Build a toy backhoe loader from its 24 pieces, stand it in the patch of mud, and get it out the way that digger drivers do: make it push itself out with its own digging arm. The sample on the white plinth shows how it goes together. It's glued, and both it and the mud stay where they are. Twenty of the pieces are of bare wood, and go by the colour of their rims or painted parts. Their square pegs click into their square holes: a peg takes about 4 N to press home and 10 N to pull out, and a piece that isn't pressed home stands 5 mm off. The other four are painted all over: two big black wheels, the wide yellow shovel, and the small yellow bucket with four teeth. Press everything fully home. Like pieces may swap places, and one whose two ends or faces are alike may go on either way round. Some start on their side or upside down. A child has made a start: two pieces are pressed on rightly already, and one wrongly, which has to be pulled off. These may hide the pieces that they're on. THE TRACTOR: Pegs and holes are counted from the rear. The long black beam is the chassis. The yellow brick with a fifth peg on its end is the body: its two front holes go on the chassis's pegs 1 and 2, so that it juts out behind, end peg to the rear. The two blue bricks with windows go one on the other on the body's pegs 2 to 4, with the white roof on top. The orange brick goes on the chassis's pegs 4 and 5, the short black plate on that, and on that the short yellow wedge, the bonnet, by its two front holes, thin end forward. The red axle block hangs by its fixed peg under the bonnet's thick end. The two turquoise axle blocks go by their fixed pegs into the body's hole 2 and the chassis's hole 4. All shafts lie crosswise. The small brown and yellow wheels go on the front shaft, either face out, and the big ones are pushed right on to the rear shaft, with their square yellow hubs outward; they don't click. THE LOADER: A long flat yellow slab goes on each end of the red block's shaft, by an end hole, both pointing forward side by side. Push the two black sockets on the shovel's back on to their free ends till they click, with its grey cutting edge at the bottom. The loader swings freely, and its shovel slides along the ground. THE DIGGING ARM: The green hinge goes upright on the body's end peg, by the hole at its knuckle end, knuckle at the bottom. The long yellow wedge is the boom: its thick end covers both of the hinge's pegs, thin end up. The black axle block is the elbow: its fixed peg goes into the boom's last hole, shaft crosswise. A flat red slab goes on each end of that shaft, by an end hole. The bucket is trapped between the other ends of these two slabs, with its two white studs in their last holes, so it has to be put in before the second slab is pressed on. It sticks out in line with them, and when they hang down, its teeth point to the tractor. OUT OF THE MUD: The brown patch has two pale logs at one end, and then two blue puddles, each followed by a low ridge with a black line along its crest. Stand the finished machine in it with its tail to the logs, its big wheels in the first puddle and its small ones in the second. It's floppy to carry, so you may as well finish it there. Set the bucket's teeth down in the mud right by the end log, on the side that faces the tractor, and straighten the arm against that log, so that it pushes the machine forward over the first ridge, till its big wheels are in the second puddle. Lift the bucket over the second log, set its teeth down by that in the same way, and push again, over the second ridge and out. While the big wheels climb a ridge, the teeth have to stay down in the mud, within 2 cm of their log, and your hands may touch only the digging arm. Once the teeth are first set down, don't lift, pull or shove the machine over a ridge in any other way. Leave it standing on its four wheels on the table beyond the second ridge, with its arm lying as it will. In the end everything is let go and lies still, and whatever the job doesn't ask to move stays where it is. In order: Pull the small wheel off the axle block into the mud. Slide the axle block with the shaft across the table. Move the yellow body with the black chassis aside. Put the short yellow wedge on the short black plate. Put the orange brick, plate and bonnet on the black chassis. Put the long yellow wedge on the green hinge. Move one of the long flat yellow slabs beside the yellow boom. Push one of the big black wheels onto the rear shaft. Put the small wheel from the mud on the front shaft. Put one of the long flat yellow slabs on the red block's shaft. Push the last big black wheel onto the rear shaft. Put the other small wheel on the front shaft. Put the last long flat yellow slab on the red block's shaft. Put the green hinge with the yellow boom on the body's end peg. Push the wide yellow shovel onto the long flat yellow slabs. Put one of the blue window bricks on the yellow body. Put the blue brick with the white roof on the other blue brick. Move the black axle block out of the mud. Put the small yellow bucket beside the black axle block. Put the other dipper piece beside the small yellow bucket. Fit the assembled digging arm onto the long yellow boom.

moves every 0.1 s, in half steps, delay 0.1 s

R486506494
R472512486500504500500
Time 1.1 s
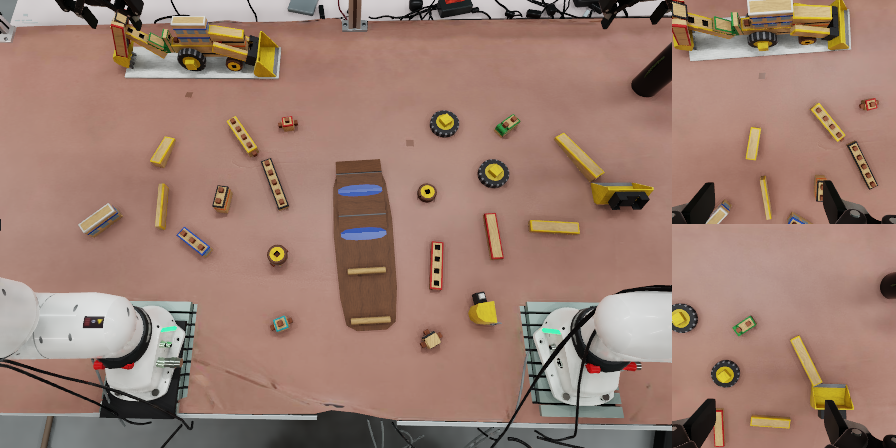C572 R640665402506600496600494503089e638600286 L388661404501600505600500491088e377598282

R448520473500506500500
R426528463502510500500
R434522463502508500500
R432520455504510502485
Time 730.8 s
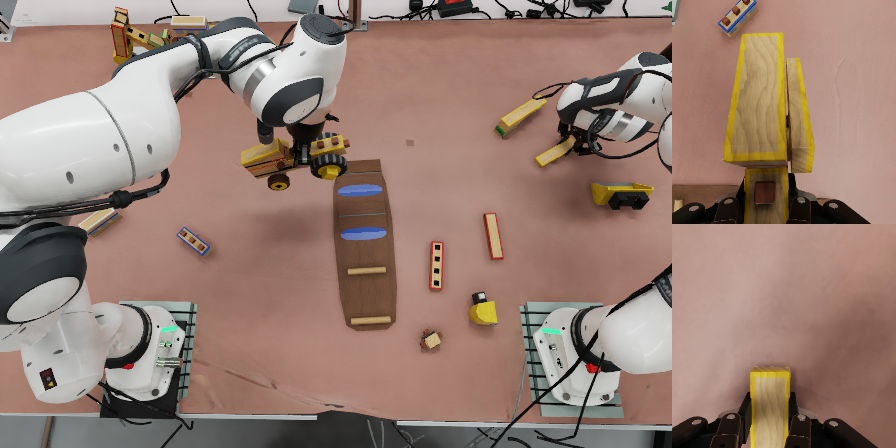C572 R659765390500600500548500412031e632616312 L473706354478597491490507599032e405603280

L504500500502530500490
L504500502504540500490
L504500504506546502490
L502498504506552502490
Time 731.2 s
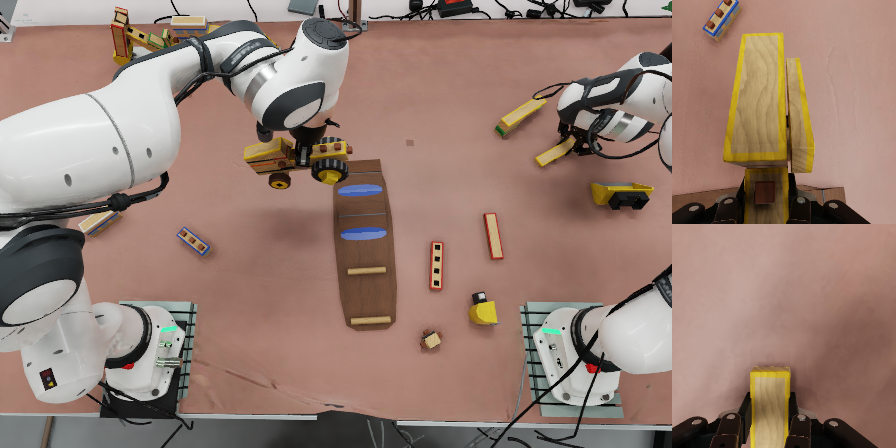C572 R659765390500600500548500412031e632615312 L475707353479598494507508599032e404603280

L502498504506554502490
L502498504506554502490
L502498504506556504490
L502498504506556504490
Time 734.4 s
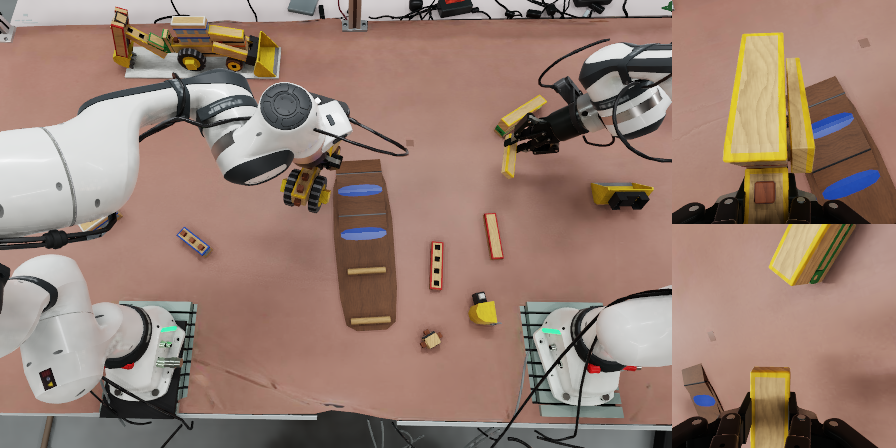C572 R606739377438579501574559467031e637603292 L483707351505597525594504466032e390597272

R432466503514474528490 L506496504500536498490
R426464503514472532490 L508494502500538498490
R438470507512476528490 L508494502500532498490
R434472507514474530490 L510494500500534498490
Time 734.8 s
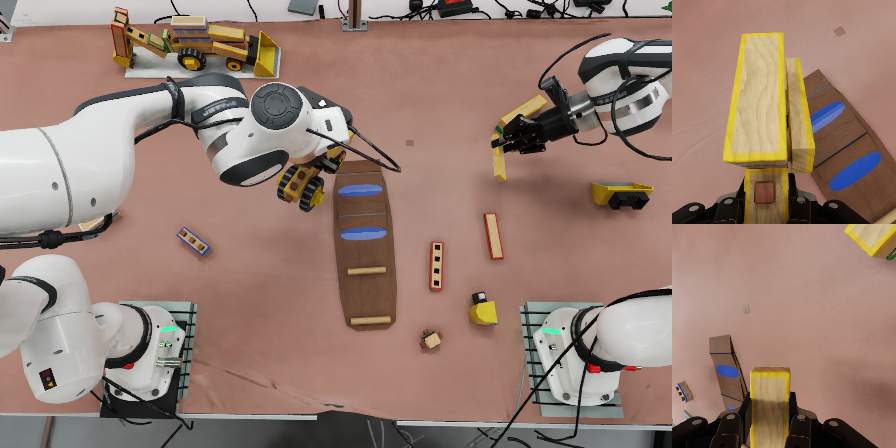C572 R597734375430571497570568479031e637603292 L483707351508597524587505450032e389597272

R426474507514472532490 L510494500500538498490
R438482511512478528490 L510494500500532496490
R432484511512476528490 L510496500500536496490
R426482511514472532490 L510496500500540496490
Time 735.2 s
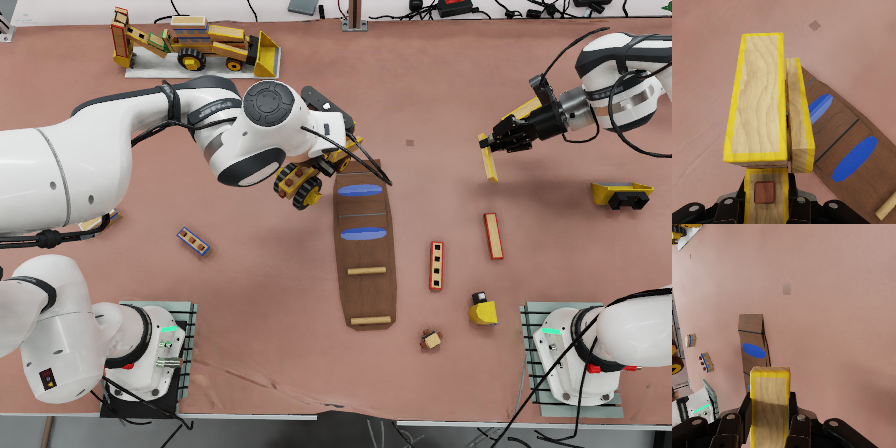C572 R586728372421561490562579494031e636603294 L484707351513596523575505434032e388597271

R438486513510476528490 L510494498500532498490
R432484513512474530490 L510494498500534498490
R424482511512472532490 L514492496500538498490
R436486513510476528490 L514492498498532496490
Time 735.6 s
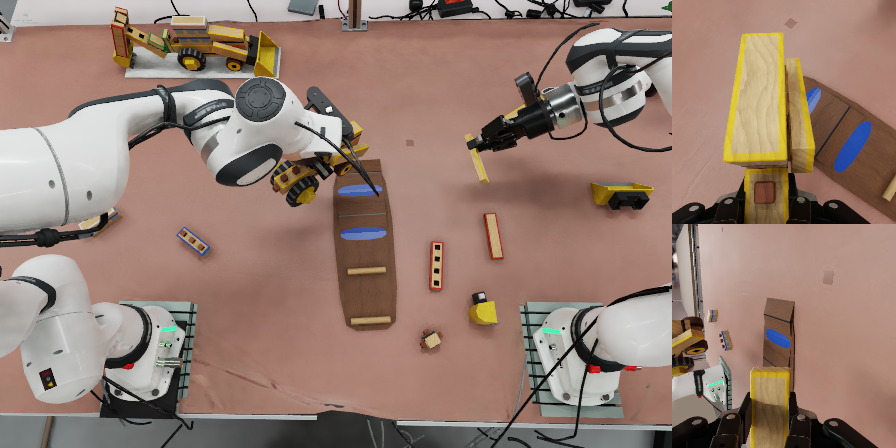C572 R576724369416552481551586506031e635605297 L485707351517596520561506421032e388597272

R428484513512474530490 L514494498500536496490
R422480511512472532490 L514494498500540496490
R434484513510478528490 L512494498500532498490
R426484511510474530490 L514494498500534498490
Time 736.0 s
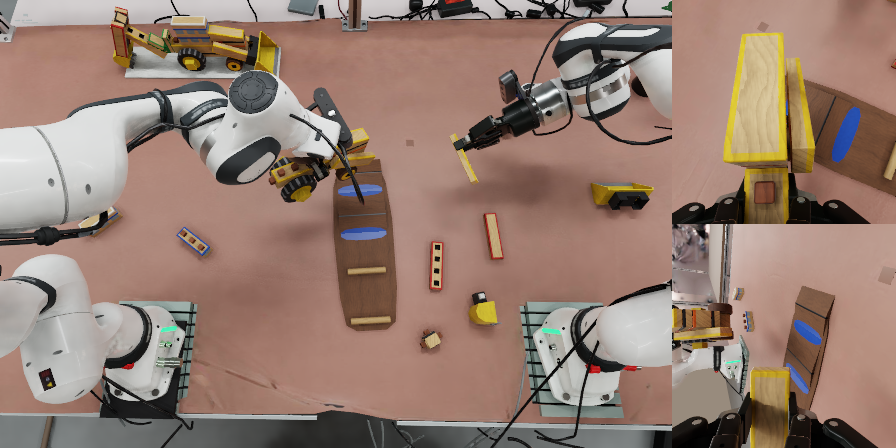C572 R567720367414542472539591518031e634607301 L486707350521596516544505411032e388597272

R420482509512472534490 L516494498500538498490
R430486511510476530490 L516494498500532498490
R424486511510474530490 L516494500500534498490
R418482509512472534490 L518494500500538498490
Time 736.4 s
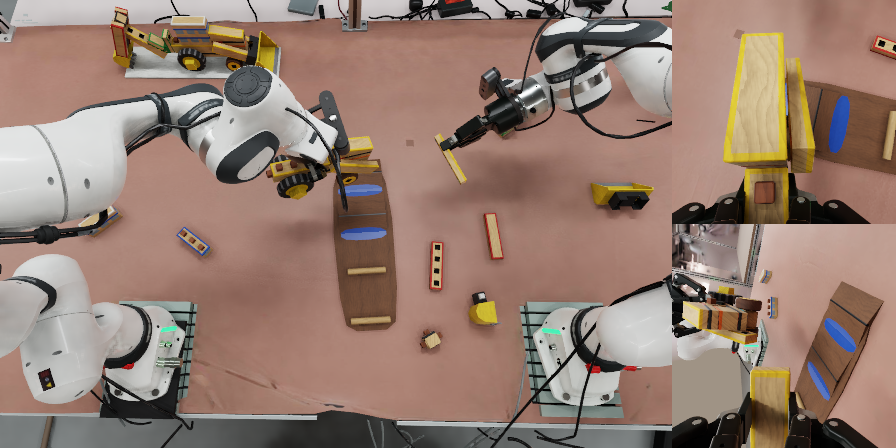C572 R557716365414533462524593527031e632611306 L486707350524596513528506404032e387597272

R432484511510476530490 L518494500498532498490
R426484511510474530490 L518494502498536498490
R420482509510472534490 L518496502498540500490
R434486509508476530490 L518496504498532500490
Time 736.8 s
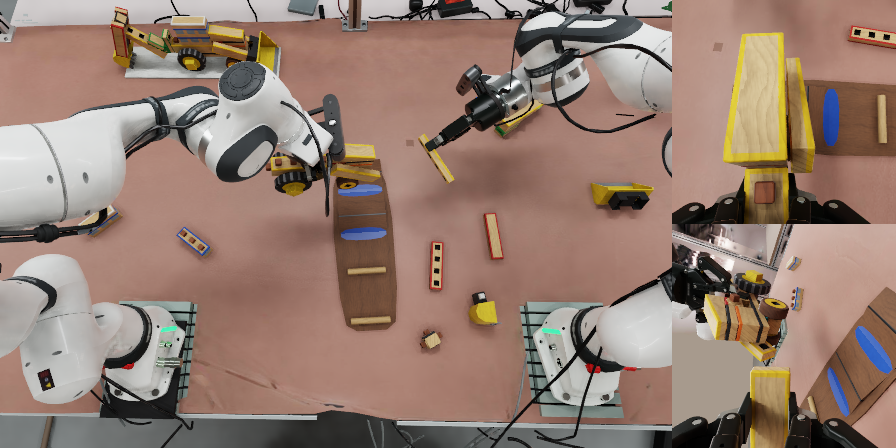C572 R547712363416525452508594534031e629615311 L487707349527596508509506401032e387597272

R428486507510474530490 L522496504500534500490
R422484505512470534490 L524496504500538502490
R436486507510474528490 L524498504498532502490
R432486505510472530490 L526500508498536502490
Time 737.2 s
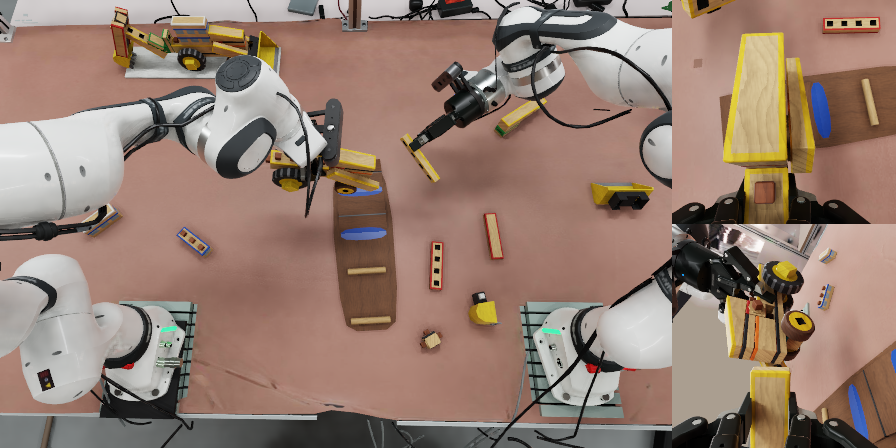C572 R538709361420518443494592538031e626619315 L487706348528596505492507401032e387597272

R428486503512468532490 L528502510498540502490
R444492505510472528490 L528504512498532502490
R442494503510470526490 L528506514498534502490
R446498503510472526490 L530508512498534502490
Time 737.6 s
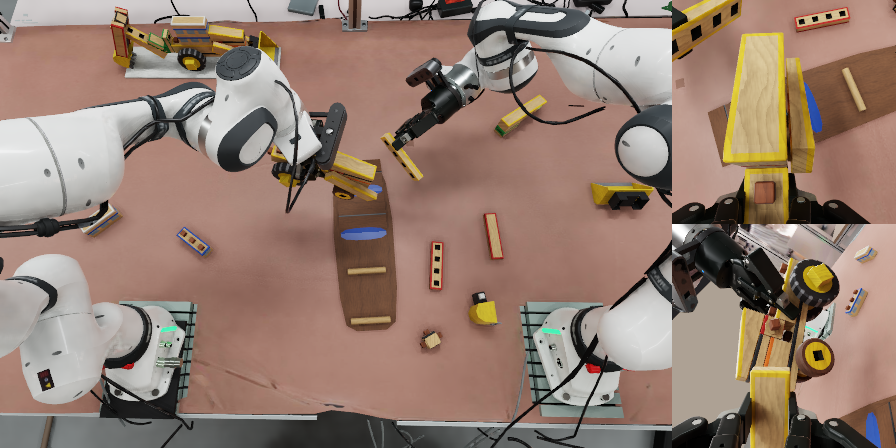C572 R525703359427510433475588541031e621626321 L487705347529596499471508404032e388597273

R456498506508474524490 L528508512498532502490
R460502504508478520490 L526506514498530502490
R468506504508482518490 L526506514498528502490
R474508504506484516490 L524506514498524502490
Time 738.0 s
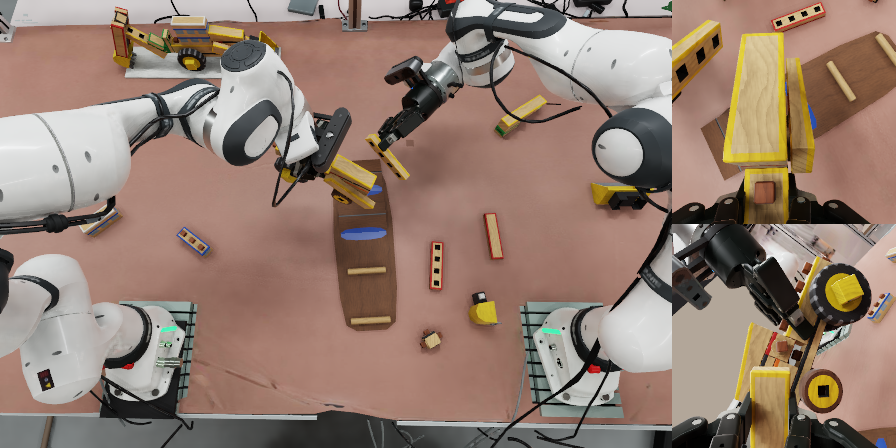C572 R518701357433506426462583541031e617633324 L489706347528596495455508411032e390597274

R482508504506486514490 L524506516498520502490
R488510504504490510490 L522506516498516502490
R490512504502492508490 L522506516498514502490
R492512500502494508490 L520506516498514502490
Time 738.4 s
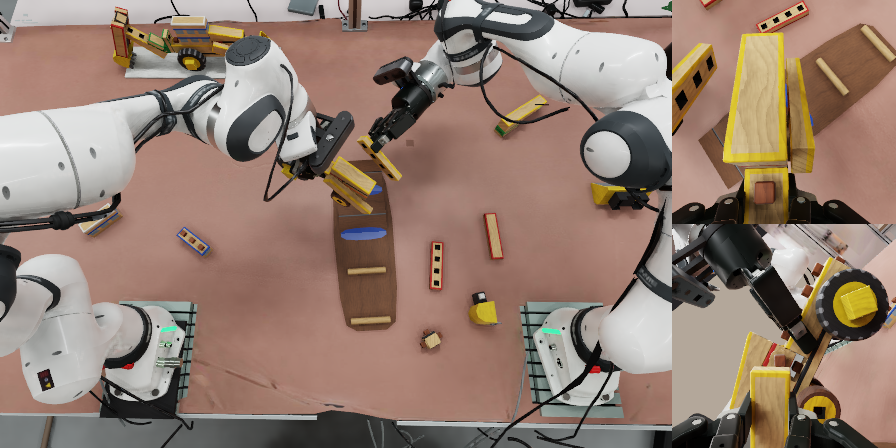C572 R514700356436505423457581541031e615636325 L489705347527596492447508416032e391598274

R494512500502494506490 L520506516498512502490
R496514500502494506490 L518506516496512502490
R496514500502496506490 L520508516496510502490
R498516502502496506490 L518508516496510502490
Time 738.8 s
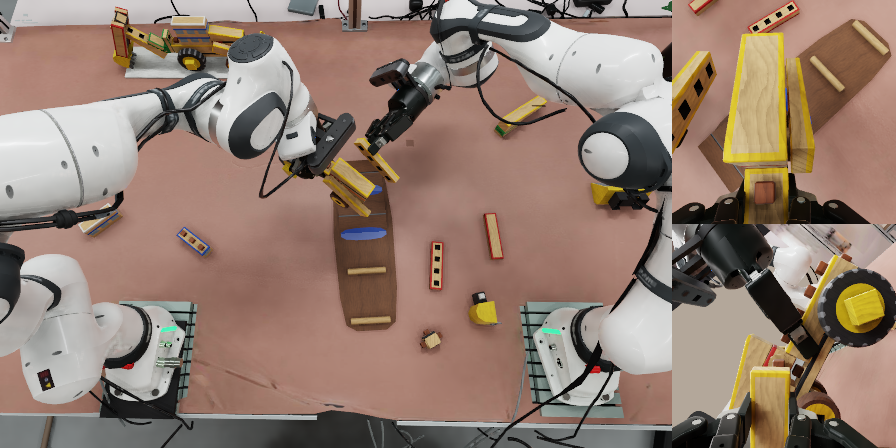C572 R512700354438505422456580540032e614636325 L490705346526596491440509420032e392598275

R500516506 L520508516496508502490
R502516508 L518508516
R502516510 L518506516
R504516510 L518506516
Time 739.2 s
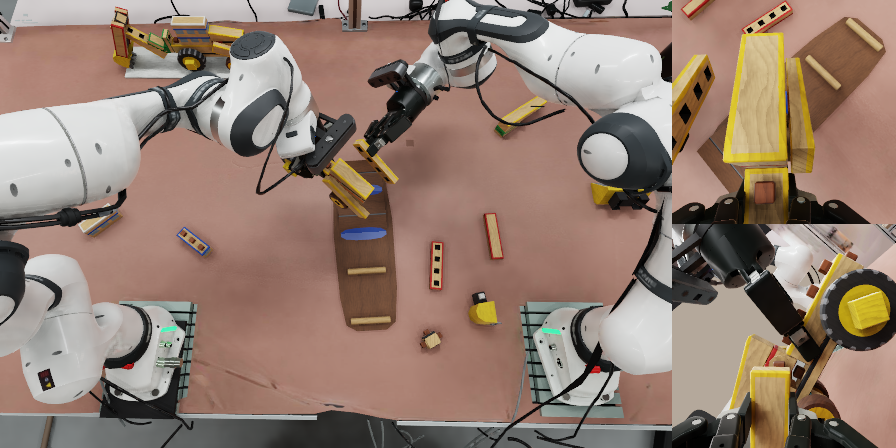C572 R512700353438505422455580540032e614636325 L490706347526596490437509423032e393598275

R504516510 L518506514
R502514510 L516506516
R502508510 L514504512
R502502508 L510502508
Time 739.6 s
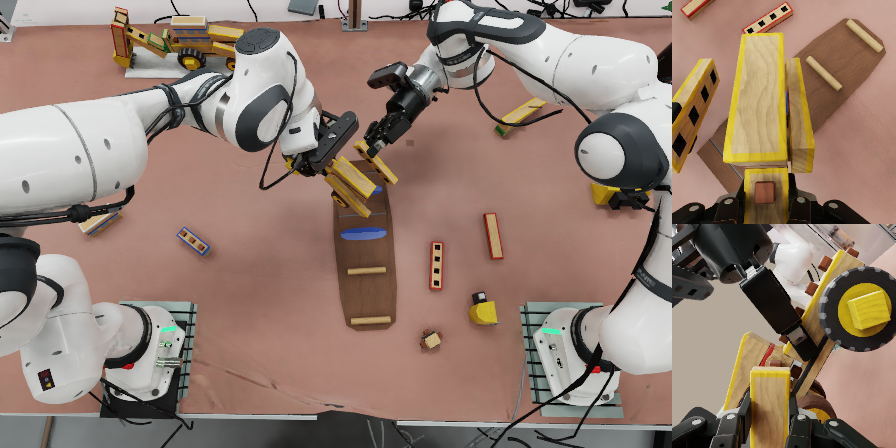C572 R512702354439505421454579541032e614638326 L491706348525596488437507423032e395599276

R504498504 L504500502
R504494500 L500496496
R502494498 L496496494
R500496496 L496496494
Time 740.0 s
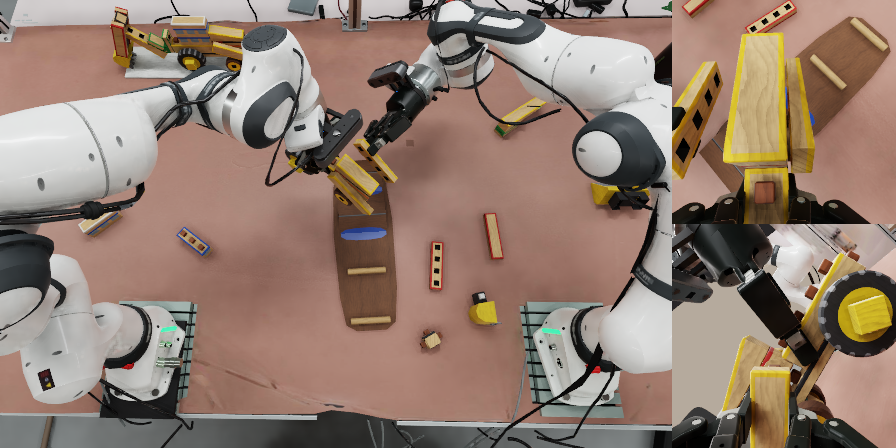C572 R512702355439503421453579540032e614640327 L493707349525596488437507423032e398600277

R500498496 L496496494
R500500496 L496496494
L496496494
L496496494
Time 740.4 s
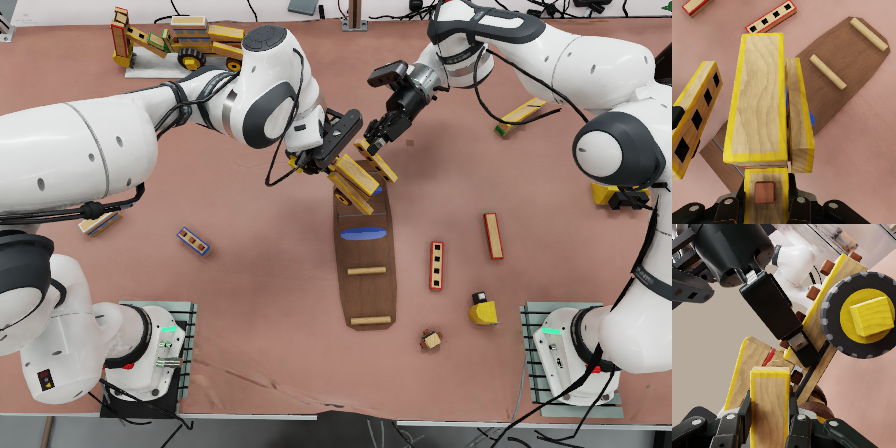C572 R512702355439503421453578540032e614640327 L493707349525596488437507423032e398600277

R496502488 L496496494
R490502482500502496490 L496496494
R486504476 L496496494
R484506474 L496498494
R482506474500504494490 L496498496
R484504480502504494490 L496500498
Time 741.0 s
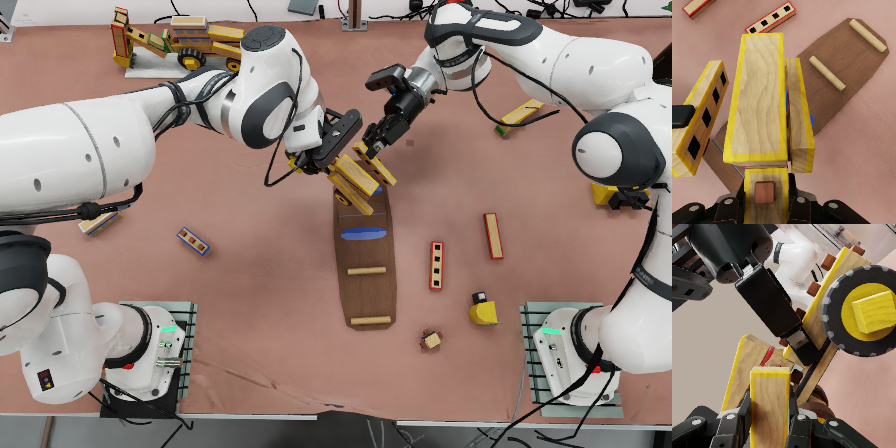C572 R511702353440503420452579539032e614639327 L492706349525596488437507423032e397599277

R484502482502504496490
R484502484502506496490
R486502486502506496490
R488502488502506496490
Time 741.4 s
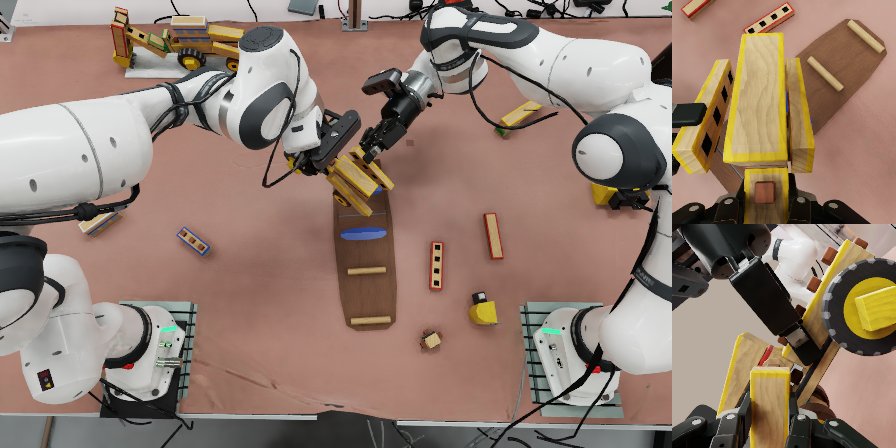C572 R509702350440503420453579539032e613639326 L492706348525596488437507423032e396599276

R490500492502506498490
R492500494502506498490
R492500496502506498490
R492500498500506498490
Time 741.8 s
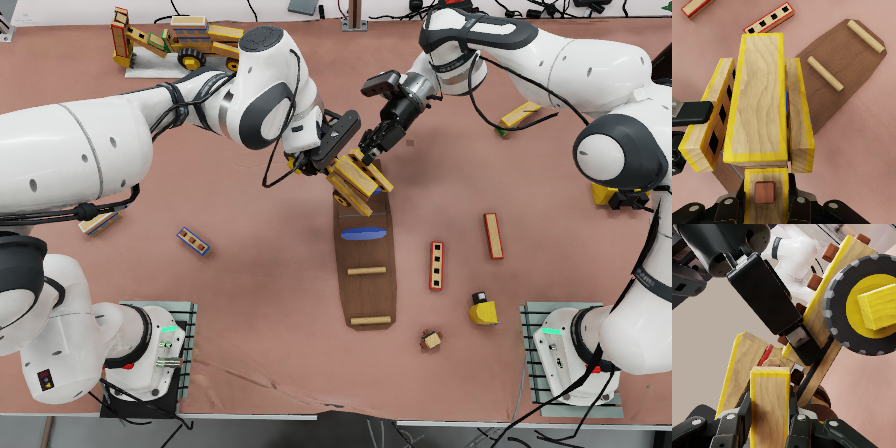C572 R509703349440504420453580539032e613638326 L492706348525596488437507423032e396599276

R492500498502506498490
R492498498
R494496498
R494496500
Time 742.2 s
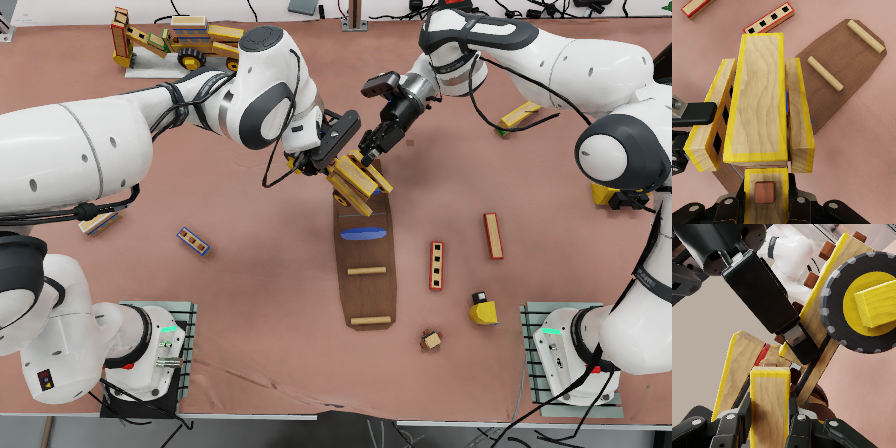C572 R508703349439506421455580540032e613637325 L492706348525596488437507423032e396599276

R496496502
R498500504
R500502504
R500502504
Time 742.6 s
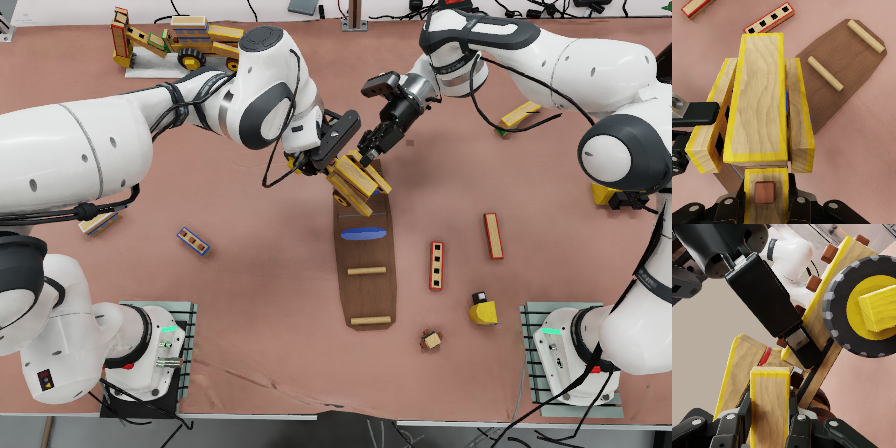C572 R508702348439505421455580541032e613635324 L492706348525596488437507423032e396599276

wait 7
R500496502
R500494502
R500494502
R500494500
R498494498
R498496498
R498496496
R498496496
R498496496
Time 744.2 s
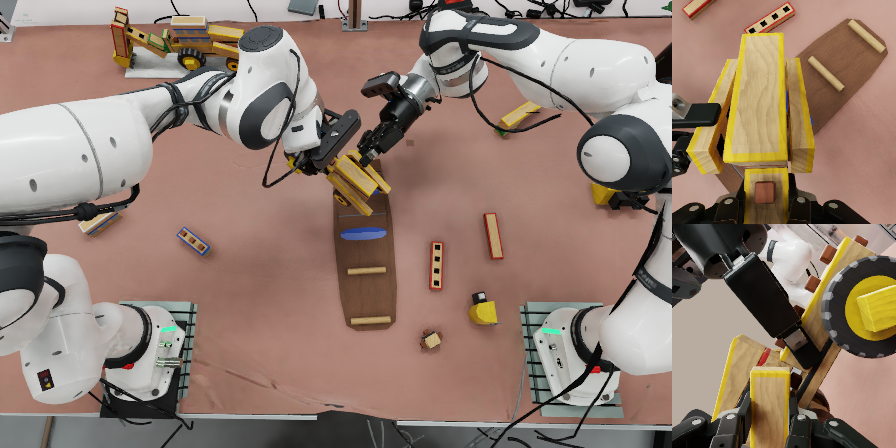C572 R508702349438505422455580541032e613636324 L492706348525596488437507423032e396599276

R498496496
R498496496
R498496496
R498496496
R498496498
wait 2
R502498502
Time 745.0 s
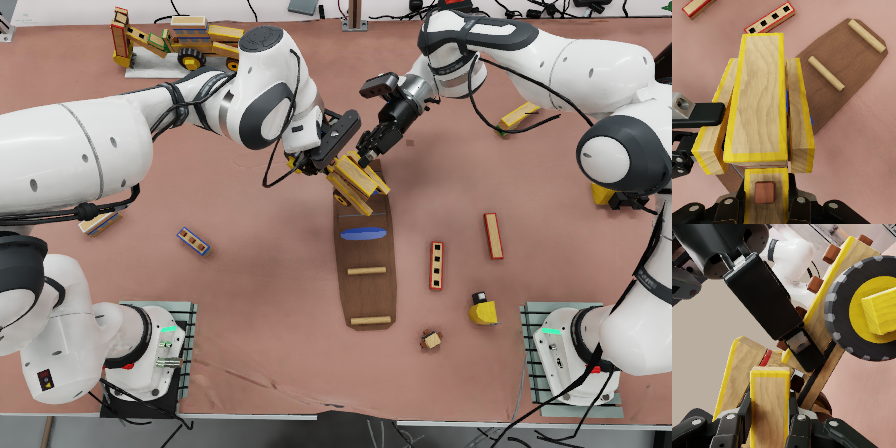C572 R507702348438505421455579541032e612635324 L492706348525596488437507423032e397599277

R504500502
R504500502
R504500502
R504500502
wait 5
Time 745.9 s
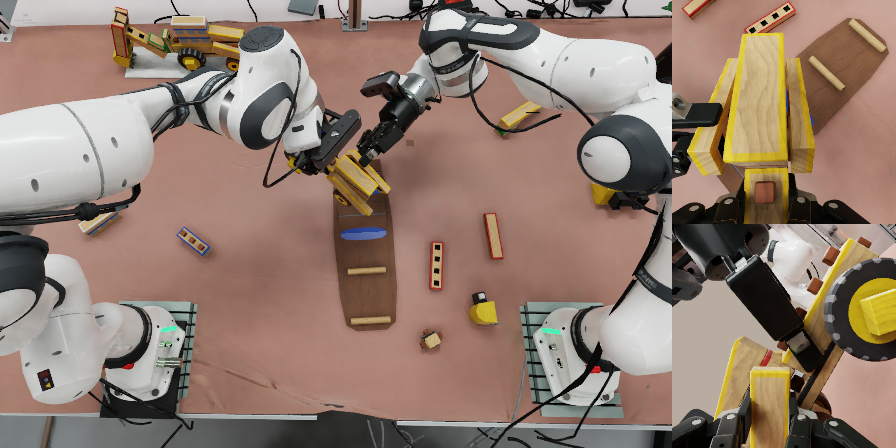C572 R507702348438505421455579541032e613635324 L492706349525596488437507423032e397599277

hold
R500500498
R500500498
R500500498
R498500498
hold
R498500496
R498502496
R498502496
R498502496
R496502498
R496502498
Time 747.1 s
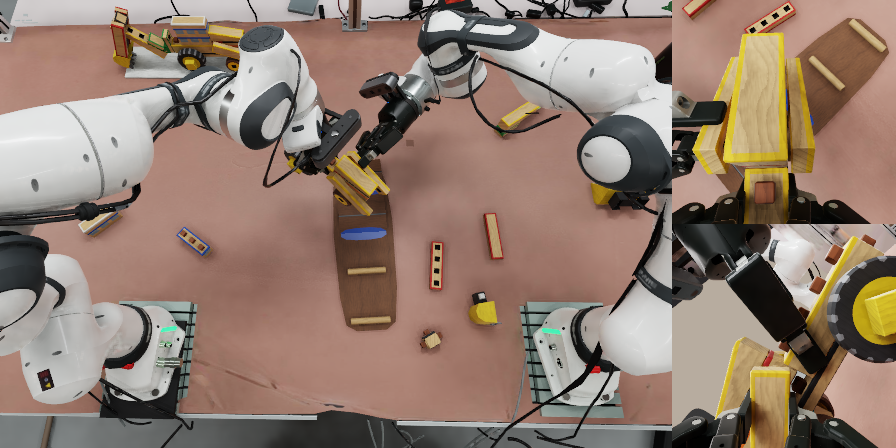C572 R507702347439505421455579540032e613635324 L492706349525596488437507423032e397599277

R496502496
R494502496
R494502496
R494502494
R492502494
R492502494
R490502492
R490502494
R490502494
R492502494
R492500494
R492500494
R494500494
R494500494
R494500494 L504498502
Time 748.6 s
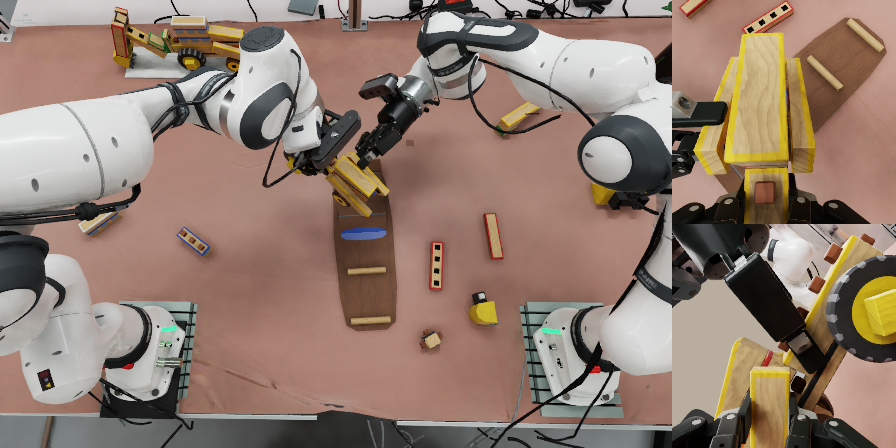C572 R506702347438505421455580541032e613635324 L492707348525596487437506423032e397599277

R496500496 L504498502
R496498496 L504498502
R496498496 L504498502
R496498498 L504498502
R498498500 L504498502
R500498502 L504498502
R502498504 L504498502
R504498506 L504498502
R506498508 L504498502
R504498510 L504498502
R502498510 L504498502
R502498510 L502498502
R502498510
R502498508
R500498506
R498500504
hold
R496500502
R496500500
R496500500
R494500498
R494500498
R492500496
R492500496
R492500494
R492500494
R492500494
R492500494
R492500494
R492500494
